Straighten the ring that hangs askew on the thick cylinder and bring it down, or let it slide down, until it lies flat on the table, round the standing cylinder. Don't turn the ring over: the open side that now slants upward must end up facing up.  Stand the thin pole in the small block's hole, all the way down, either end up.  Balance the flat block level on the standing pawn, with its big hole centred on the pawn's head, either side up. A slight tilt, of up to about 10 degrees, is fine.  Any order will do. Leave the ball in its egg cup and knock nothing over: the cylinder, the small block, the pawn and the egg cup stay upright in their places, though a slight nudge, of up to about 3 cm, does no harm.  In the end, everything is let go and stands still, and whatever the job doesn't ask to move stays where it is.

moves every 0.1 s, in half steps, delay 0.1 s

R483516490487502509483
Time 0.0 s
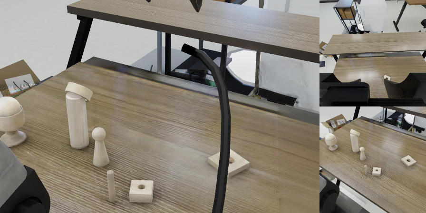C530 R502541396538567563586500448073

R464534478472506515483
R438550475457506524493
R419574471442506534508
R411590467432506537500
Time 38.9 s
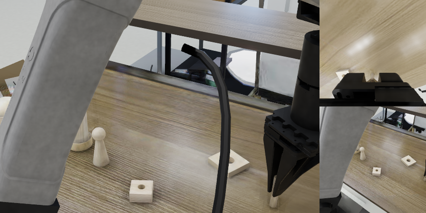C530 R535592360502600500547499412006

R500498500500502500495
R500498500500500500495
R488464501507492493495
R476430501512484485495
R447432505518476478495
R432440513523470472495
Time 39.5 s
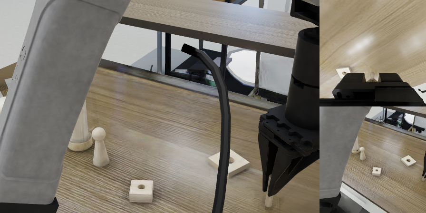C530 R532589359503600500548499412006

R440462518523472474495
R443480526523472474495
R447488531527470473495
R445486530527472475495
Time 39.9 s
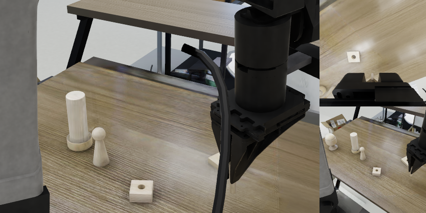C530 R519585358513599507559498419006

R442480534529470473495
R444480536531470471495
R444484532527472475495
R445484530527474477495
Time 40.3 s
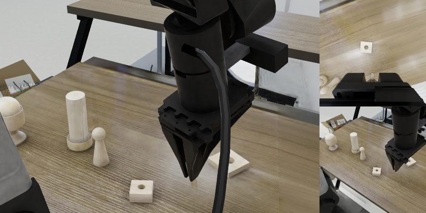C530 R506585359522596519569498428006

R453484531524478478495
R457486528522480480495
R465486523520486484495
R476488518515492488495
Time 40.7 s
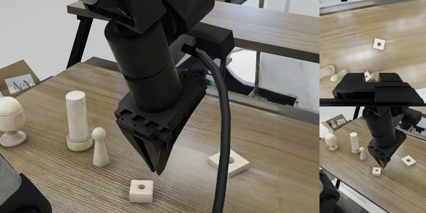C530 R496585362527591530578498437006

R482492516513496491495
R484496514509500495495
R489498511507502495495
R493502505507502495495
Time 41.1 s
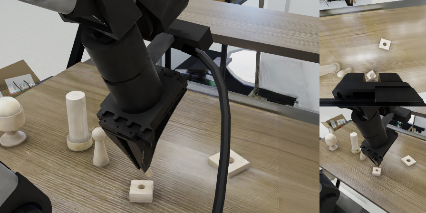C530 R492585363528589535580498440006

R498502502507502495495
R502500502507502495495
R502498502507502495495
R504496504507502495495
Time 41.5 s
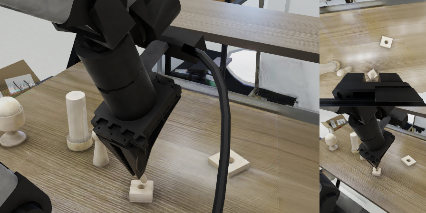C530 R491587363528590535580498440006

R504494504507502495495
R503492506507502495495
R503490506507502495495
R503490506506500497495
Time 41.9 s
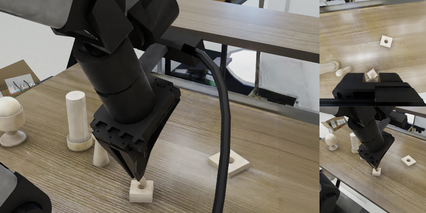C530 R490588362529589535580498440006

R503490506504500496495
R503492506
R504494504
R504496502
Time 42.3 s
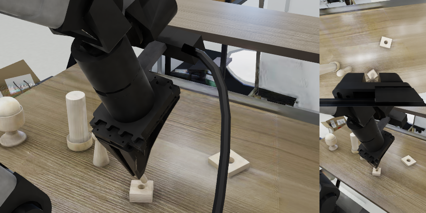C530 R491587363530588536580498440006

R502496502
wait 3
R502502500
R500504500498500502495
R500506498
R498510496496500504495
R497510494
R495512491
R491512489498500502495
R488514485
R486514482500500500495
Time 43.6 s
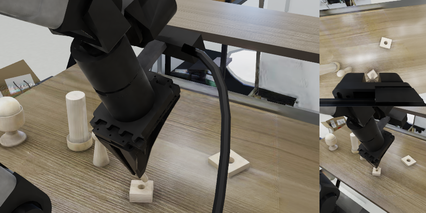C530 R491587363530588537580498440006

R486512482
R490510485496500504495
R491508487489500507495
R491508489480500514495
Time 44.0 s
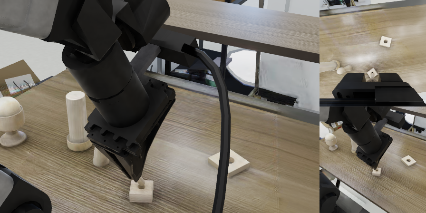C530 R490588362531587538580498439006

R491506489474500519495
R495498493471500523495
R495494493469500523495
R493496491469500525495
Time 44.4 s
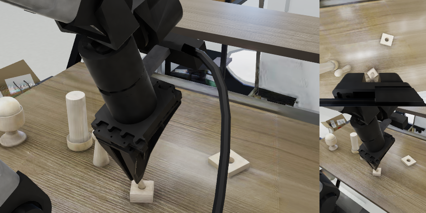C530 R490588362525592530580498440006

R491498489469500525495
R489500487469500523495
R489502487471500523495
R491502489476500520495
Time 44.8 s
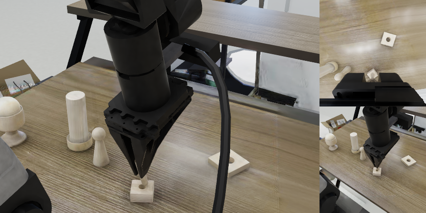C530 R492588364517597519580498440006

R493504491480500516495
R491504489485500512495
R491504489489500509495
R491504489491500507495
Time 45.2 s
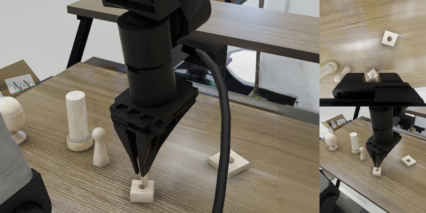C530 R492588364512598513580498440006

R491504489491500507495
R491504489491500507495
R491504489491500507495
R491504489491500507495
R491504489493500505495
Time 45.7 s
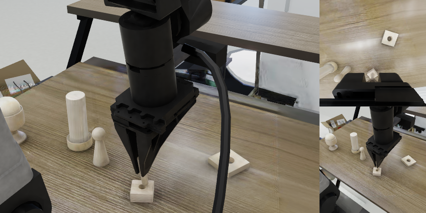C530 R492588364512599512580498440006

R491504489493500505495
R491504489495500506495
R491504489496500504495
R491504489
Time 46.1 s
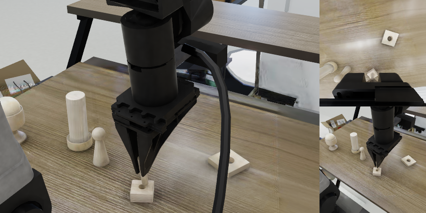C530 R492588364511599511580498440006

R493504491
R493504491
R493504491
R493504491
R493504491
R495504493
R495504493
R495504493
R495504493
R495502493
R494502495
R494502495
R495502493
R495502493
R494502495
R494502495
R498492498
R502482502
R507478507511500493495
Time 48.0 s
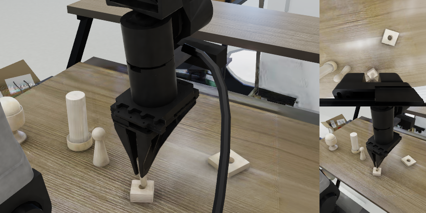C530 R491588364510599510580498440006

R516474518526500483495
R529472533542498468495
R536468542552498459495
R545466551557498456495
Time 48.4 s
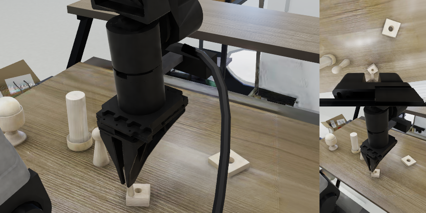C530 R487588358511599511580498440006

R547466553557498458495
R543472553546498465495
R539476550535500471495
R537476550529498477495
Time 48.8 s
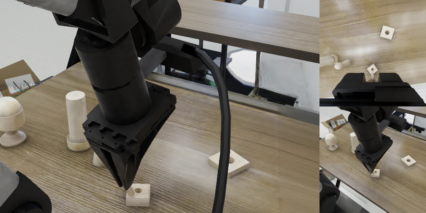C530 R487588358522594525580498439006

R535478548526498479495
R533484546526498481495
R533484546524498482495
R532486544524498482495
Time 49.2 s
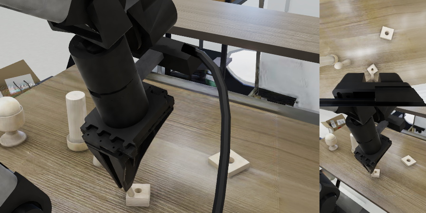C530 R487588358523593527580498439006

R532490542522498484495
R532490542522500484495
R532490542520498484495
R532490542520498484495
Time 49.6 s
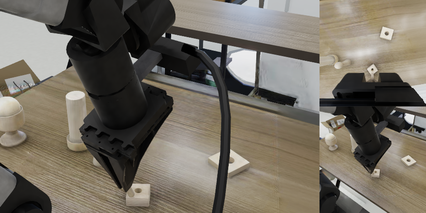C530 R487588358524593528580498439006

R532490542520498484495
R532490542520500484495
R532490542520500484495
R532490542520498486495
R532490544520498486495
R532490544520498486495
R532490544520498484495
R532490542520498484495
R532490542520500486495
R532490542520500486495
R500500500500500500495
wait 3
R500496500
R498490498
R502484502502500498495
R503478506506500497495
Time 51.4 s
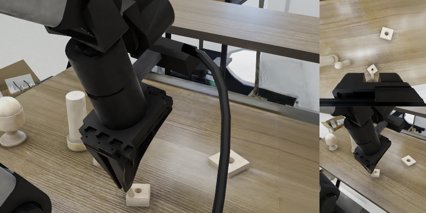C530 R487588357524593529579498439006

R510474515511500493495
R518472524517500488495
R526472537524500482495
R535470548528500479495
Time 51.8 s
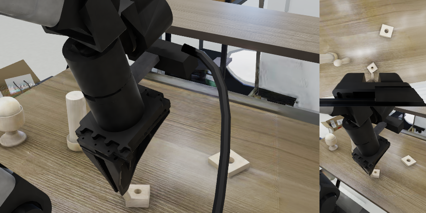C530 R486588356524593527579497439006

R539474552530500479495
R544472559531500477495
R542474557528500479495
R539472554526500481495
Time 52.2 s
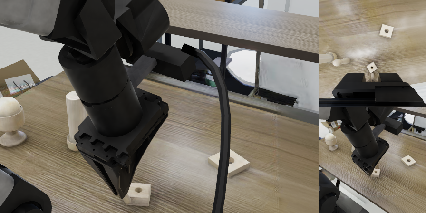C530 R486589356525592529579497439006

R535474548526500483495
R532478542524500482495
R528478539524500484495
R528476539524500482495
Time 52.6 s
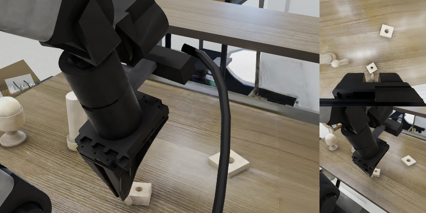C530 R486591356526592529579497439006

R532470544524500482495
R533468546524500482495
R535468548524500482495
R535468548524500482495
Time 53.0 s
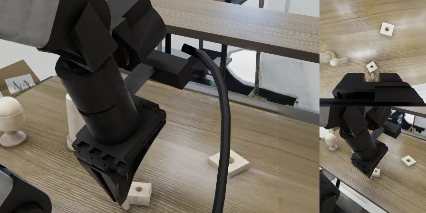C530 R485591355526592529579497439006

R535468548524500482495
R534470544522500484495
R526474537517500488495
R521478528513500491495
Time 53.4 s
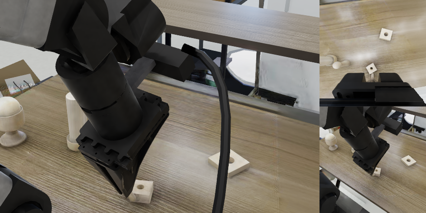C530 R487590358529589534579497439006

R516482522511500493495
R510484515507500495495
R505488511
R502494504
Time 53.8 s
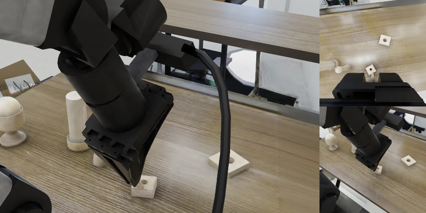C530 R489588361533586538579497439006

hold
R496502496
R496502496
R496502496
R496502496
R496502496
R498502496
R498502496
R496502496
R498502496
R496498496
R497494494
R498490498
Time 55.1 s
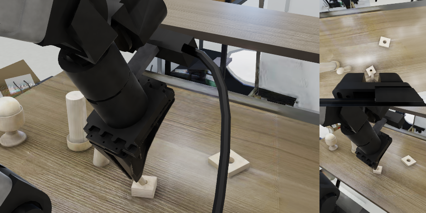C530 R490587361533586539579497439006

R498486502
R503488508498498502495
R505492515498496502495
R506502519496496504495
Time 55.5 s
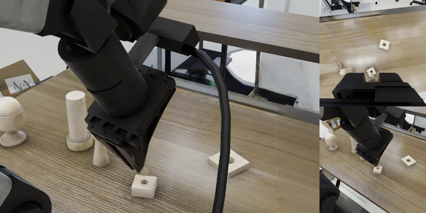C530 R491584363534585541579498439006

R506508521496496504495
R506508517
R508504517
R512504519
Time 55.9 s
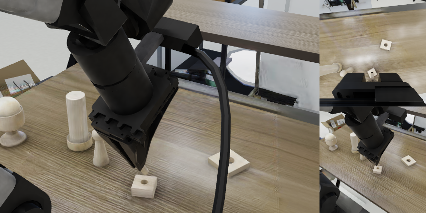C530 R491585364531587538580498440006

R510506517
R508508515
R505510511
R502514504
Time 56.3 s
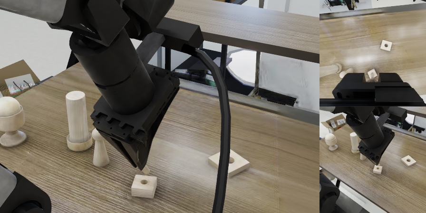C530 R491585365531587539580498440006

R498518500
R494520495
R494520495
R496520496
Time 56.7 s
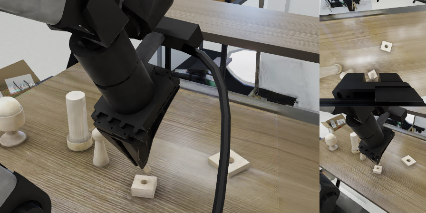C530 R491585365532586540580498441006

R496518498
R496518496
R496518496
R496516496
R498514498
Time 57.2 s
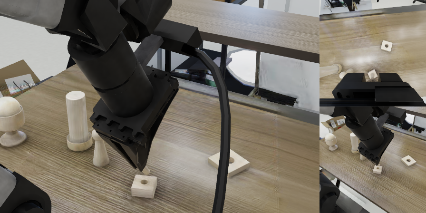C530 R491587365532586540580498441006

R500506502
R502502502
hold
hold
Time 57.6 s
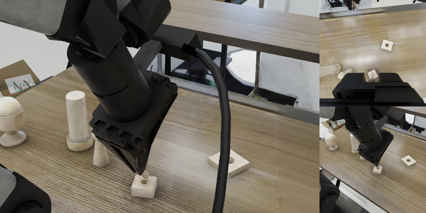C530 R491588365532586540580498441006

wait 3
R500502498498498502495
R498506498496498504495
R498508496496498504495
R496510496494498503495
R495510493496498504495
R493510491
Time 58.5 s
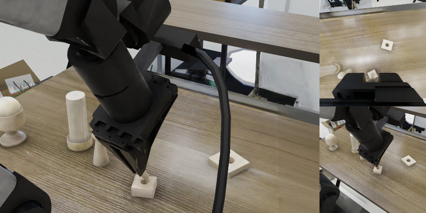C530 R491588365532586540580498441006

R493510489
R491508489
R489508487500498500495
R490508485
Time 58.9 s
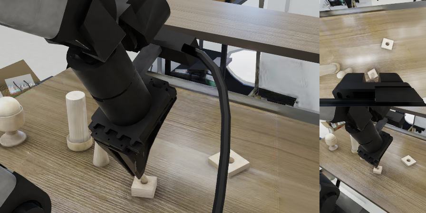C530 R490589364531586539580498441006

R491506489
R495504493
R494504495
R496504496
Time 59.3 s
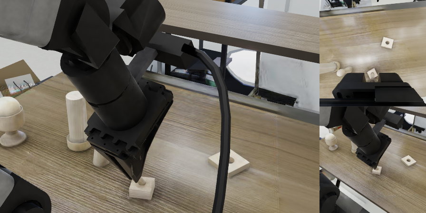C530 R490589363532586540580498441006

R497504494
R496504496
R494504495
R494504495
R496504496
R496504496
R496504496
R496504496
R496504496
R495504493494498503495
R493504491491500507495
R493504491485500510495
R493500491480500514495
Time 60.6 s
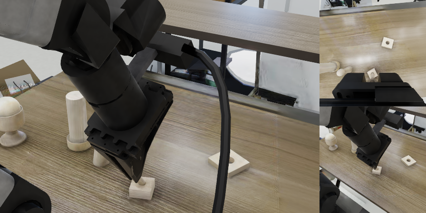C530 R490589363532586540581497441006

R495498493478500516495
R493498493478500516495
R493500491478500516495
R493500491478500516495
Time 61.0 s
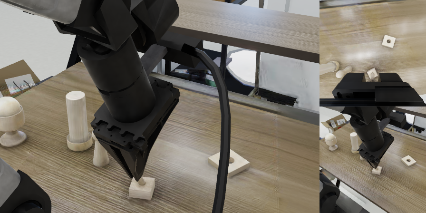C530 R490589364526591531581497441006

R495500493478500518495
R495500493476500518495
R494500495478500516495
R494500495480500516495
